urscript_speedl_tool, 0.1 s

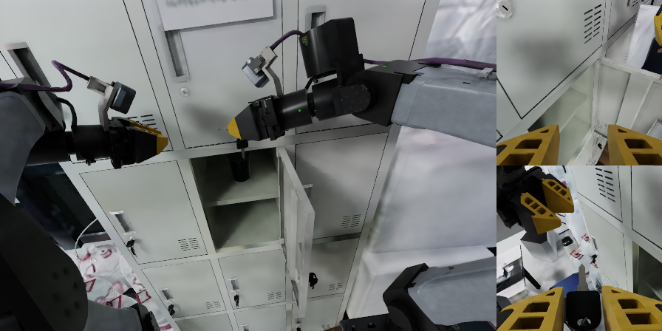R -38 164 376, -94 27 22, 29 26 92, 21. L -194 179 390, 75 30 59, 62 1 -79, 29. Camera 727, -6 56 83, 100 10 0

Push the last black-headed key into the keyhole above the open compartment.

speedl(in_tool([0.016, -0.019, 0.047, -0.29, 0.26, 0.35]), a=5) # right
rq_move(255) # right
speedl(in_tool([0.007, -0.117, -0.077, 0.47, 0.25, -0.17]), a=5) # left
rq_move(173) # left
